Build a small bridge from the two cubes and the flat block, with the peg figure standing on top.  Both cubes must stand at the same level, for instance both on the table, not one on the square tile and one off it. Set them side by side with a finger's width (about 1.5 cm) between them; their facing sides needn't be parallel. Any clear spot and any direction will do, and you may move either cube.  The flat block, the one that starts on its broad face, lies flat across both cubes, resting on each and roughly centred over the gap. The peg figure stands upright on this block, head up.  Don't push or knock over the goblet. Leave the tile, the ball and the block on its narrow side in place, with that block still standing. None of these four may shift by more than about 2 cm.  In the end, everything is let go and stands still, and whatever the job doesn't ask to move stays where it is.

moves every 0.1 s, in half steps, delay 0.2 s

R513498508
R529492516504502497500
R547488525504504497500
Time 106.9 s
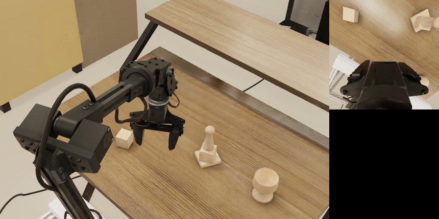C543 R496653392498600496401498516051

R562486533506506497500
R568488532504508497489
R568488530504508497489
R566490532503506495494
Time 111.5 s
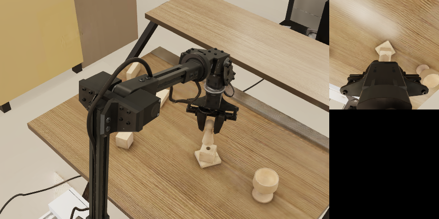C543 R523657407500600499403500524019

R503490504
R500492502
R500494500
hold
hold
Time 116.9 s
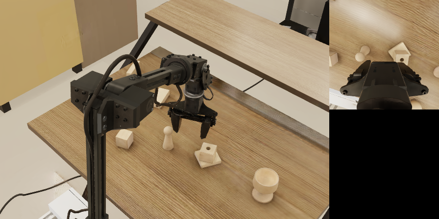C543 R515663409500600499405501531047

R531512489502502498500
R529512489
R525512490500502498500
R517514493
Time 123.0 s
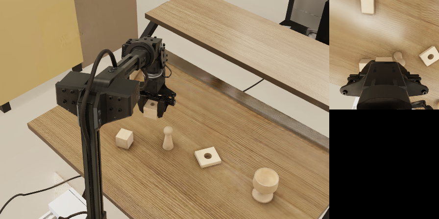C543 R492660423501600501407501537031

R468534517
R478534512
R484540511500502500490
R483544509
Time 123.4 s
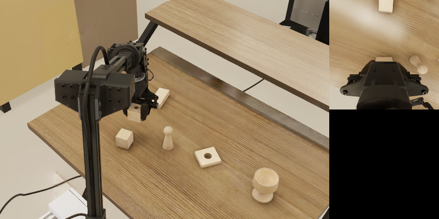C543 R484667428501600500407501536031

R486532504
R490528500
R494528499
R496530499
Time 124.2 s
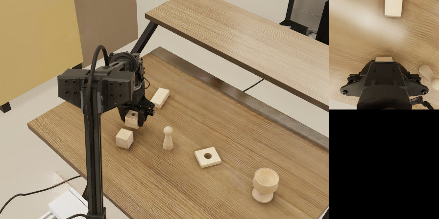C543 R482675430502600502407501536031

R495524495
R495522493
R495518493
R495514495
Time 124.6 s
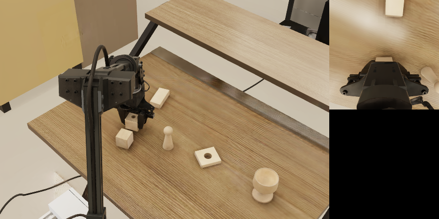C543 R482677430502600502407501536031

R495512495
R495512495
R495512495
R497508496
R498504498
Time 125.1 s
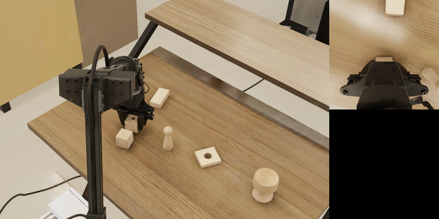C543 R482678430502600501407501536031

hold
hold
hold
R500500500500500500519
R500498500500500500519
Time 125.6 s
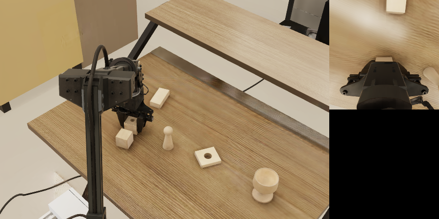C543 R482679430502600501407501536031

R500500500500500500512
R500498500
R500482500
R500466500
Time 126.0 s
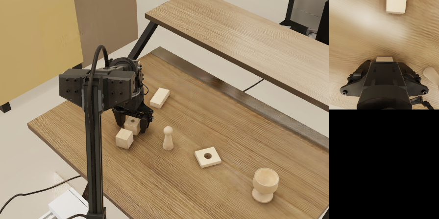C543 R482679430502600501407501536047

R508452515
R515442528
R528450548
R536466561506502499500
R545480564
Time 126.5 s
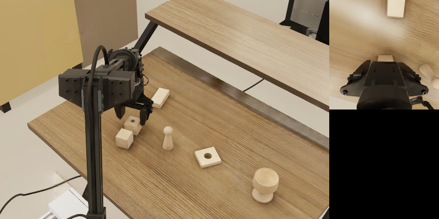C543 R482672433501600499407501536047

R548496559
R546502559
R544502558
R532504535
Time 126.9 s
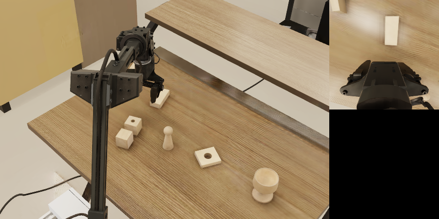C543 R489667447502600502407501538047

R527510528
R525510528500502500500
R525510526
R523512519
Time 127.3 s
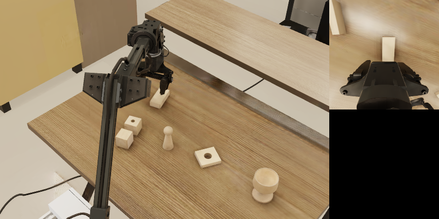C543 R494669454502600502408501538047

R518504511
R513506506
R511508502
R511510502
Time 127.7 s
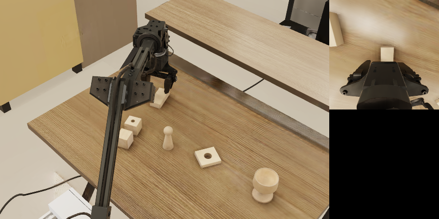C543 R496672457502600501408501539047

R511510502
R510510500
R511510502
R511504502
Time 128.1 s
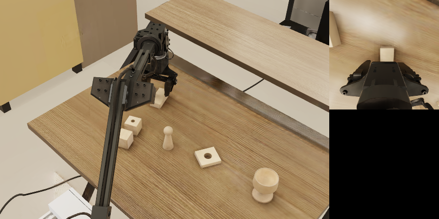C543 R496674457501600500408501539047

R510502500
R510500498
R510496500
R510496500
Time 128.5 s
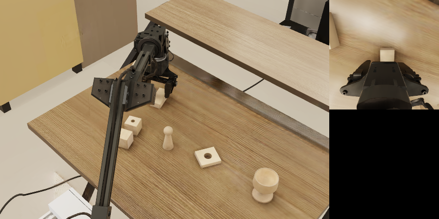C543 R496675457501600500408501539047

R510496500
R508496501
R504498499
hold
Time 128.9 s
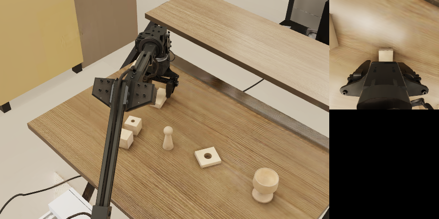C543 R497675457501600500408501539047

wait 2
R500514500
R500528500
R500530498498500500488
R499530496496500501488
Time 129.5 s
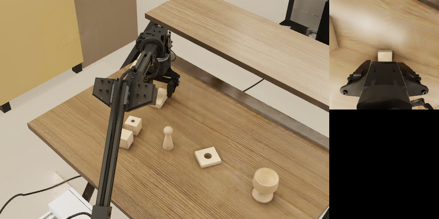C543 R497676458502600503408501539047

R497520496498500500475
R497510496498500500480
R497504496498500500490
R498504498498500500490
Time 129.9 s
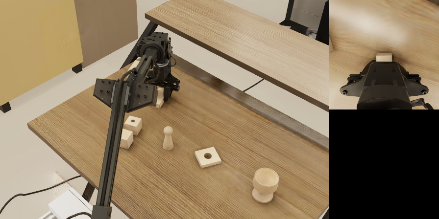C543 R497679458502600502408501539028

R498506498498500500490
R497490496
R498474498
R498458500
R498454500
R501468504
R501480504
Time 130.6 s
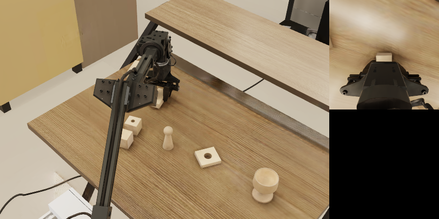C543 R497678457501600498408502539028

R500486502
R500490502
R500490502
R500490502
R501492504
R500494502
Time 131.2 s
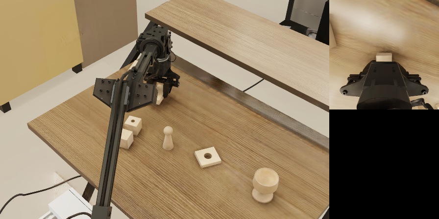C543 R497675457501600499408501539028

hold
hold
hold
R495488493
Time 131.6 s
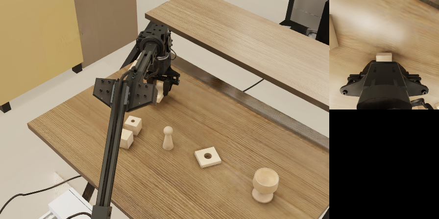C543 R497674457501600500408501539028

R490476485
R480472465
R470480450
R466486443
R461488444
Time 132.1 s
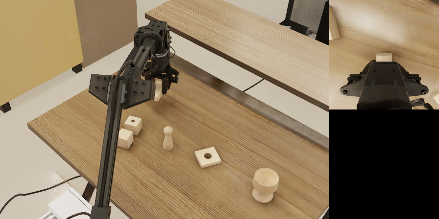C543 R496669451501600499408501539028

R458492442
R458494442500496500490
R460500442
R463502443
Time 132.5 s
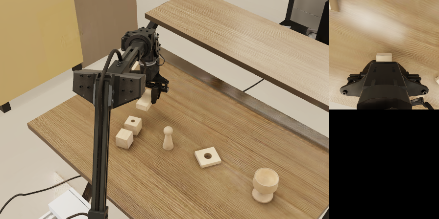C543 R489667441501600499408501538028

R474502464
R477506471
R477512469
R477512467
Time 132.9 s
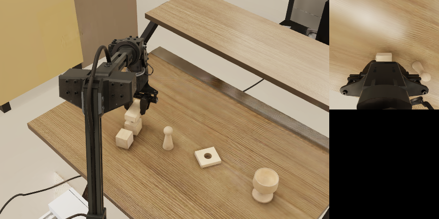C543 R484667431501600499407501537028

R482510477
R490516485
R491520491
R492520491
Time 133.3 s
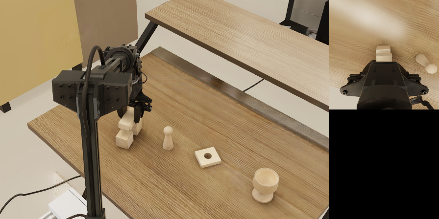C543 R481668427501600499407501537028

R491518493
R493516495
R495518495
R495522497
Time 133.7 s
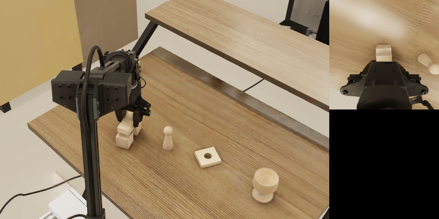C543 R480671426501600500407501537028

R495518497
R495512497
R495510497
R495508497
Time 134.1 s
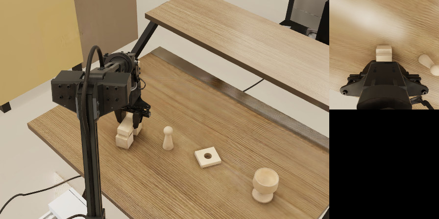C543 R480671426501600501407501537028

R495508497
R495506497
R498504498
hold
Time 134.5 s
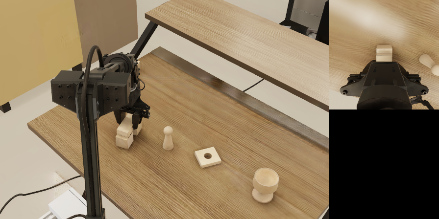C543 R480672425501600501407501537028

hold
R500502500500500500522
R498502498500500500522
R500500500500500500514
